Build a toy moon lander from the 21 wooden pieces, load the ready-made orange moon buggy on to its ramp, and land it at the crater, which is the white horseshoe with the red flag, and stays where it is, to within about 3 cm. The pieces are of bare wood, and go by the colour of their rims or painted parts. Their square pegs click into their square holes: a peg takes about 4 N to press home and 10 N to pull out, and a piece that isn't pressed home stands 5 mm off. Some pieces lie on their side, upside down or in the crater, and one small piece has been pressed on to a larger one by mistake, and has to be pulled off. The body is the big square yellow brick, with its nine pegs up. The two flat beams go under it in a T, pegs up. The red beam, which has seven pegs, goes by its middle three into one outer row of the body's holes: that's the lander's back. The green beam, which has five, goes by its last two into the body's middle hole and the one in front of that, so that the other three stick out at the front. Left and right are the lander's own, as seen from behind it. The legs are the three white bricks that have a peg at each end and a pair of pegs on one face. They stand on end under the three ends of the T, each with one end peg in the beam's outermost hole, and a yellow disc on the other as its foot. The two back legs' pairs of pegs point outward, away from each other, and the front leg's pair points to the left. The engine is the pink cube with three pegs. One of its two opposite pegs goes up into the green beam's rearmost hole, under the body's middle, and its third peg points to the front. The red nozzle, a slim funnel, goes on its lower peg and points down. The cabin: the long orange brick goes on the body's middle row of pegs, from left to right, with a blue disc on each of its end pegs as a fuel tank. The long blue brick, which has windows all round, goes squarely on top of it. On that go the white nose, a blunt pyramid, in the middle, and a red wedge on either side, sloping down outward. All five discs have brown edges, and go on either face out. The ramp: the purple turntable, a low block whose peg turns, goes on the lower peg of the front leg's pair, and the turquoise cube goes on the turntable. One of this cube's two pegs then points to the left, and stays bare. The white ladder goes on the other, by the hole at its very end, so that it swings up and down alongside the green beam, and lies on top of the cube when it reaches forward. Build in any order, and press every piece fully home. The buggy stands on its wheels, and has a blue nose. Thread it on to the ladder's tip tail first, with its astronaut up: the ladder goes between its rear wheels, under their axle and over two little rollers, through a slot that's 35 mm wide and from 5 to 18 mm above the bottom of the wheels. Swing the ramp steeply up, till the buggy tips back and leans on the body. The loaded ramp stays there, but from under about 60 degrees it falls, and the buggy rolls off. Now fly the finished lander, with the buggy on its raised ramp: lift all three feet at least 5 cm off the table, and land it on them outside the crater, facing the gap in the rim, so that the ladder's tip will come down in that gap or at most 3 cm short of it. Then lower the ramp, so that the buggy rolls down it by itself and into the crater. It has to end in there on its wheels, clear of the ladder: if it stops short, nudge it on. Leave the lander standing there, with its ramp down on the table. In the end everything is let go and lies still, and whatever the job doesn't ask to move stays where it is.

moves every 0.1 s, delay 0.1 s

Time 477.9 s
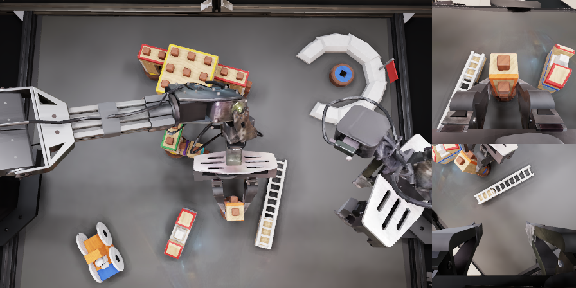C582 R553624245471595491438474426055 L513663236504569428400500494031

L500510504502499500490
L500510504
L500510504
L500509504
L500509504
L500510504
L500510504
L500510504
L500510505
L500510504
L500510504
L500510504
L499510504
L500510504
L500509504
L499511504
L500504502501500500490
L501499500500500500490
L501499500500500500514
L501500500500500500509
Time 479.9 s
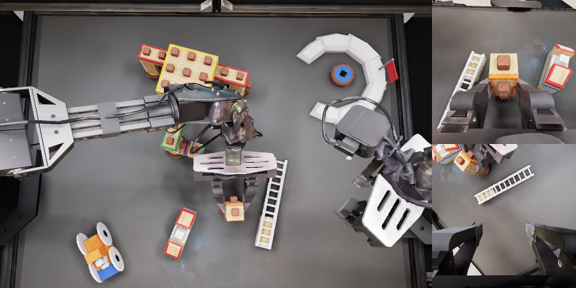C582 R553624245471595491438474426055 L513663236504569428400500494032

L501500501500500500507
L502499502
L501498503
L502497504
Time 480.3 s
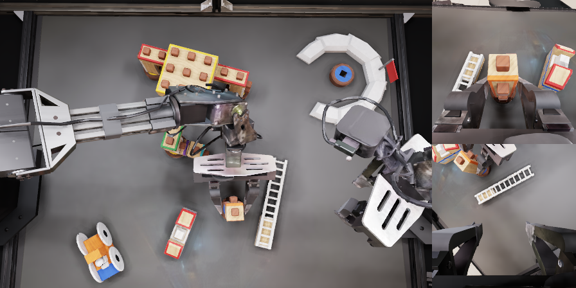C582 R553624245471595491438474426055 L512664235503569428400500495040

R498503508501501498500 L502491508501499499510
R496506515502501497500 L502485513501499499510
R492510529502503494500 L502471514500499499507
R489512539503504493500 L503457515
